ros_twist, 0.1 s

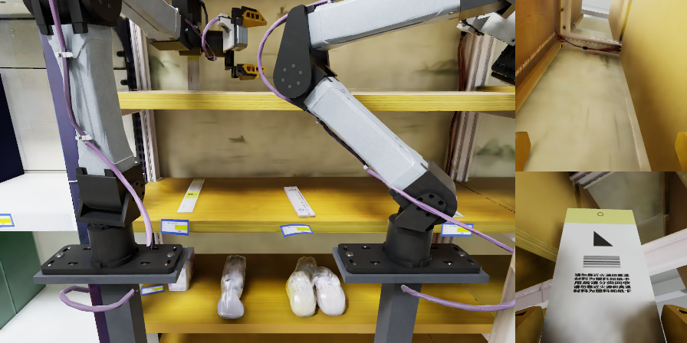R 71 -427 339, 76 -64 -11, -20 -39 90, 74. L 341 -7 371, 12 -99 -3, -18 1 -98, 93. Camera -413 2 293, 96 0 -29, 0 -100 0

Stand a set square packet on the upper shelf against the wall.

right_twist: {linear: {x: 0.105, y: 0.065, z: 0.016}, angular: {x: -0.13, y: 0.08, z: 0.43}}
right_gripper: {position: 0.069}
left_twist: {linear: {x: 0.010, y: -0.003, z: -0.001}, angular: {x: 0.00, y: 0.00, z: 0.00}}
left_gripper: {position: 0.093}
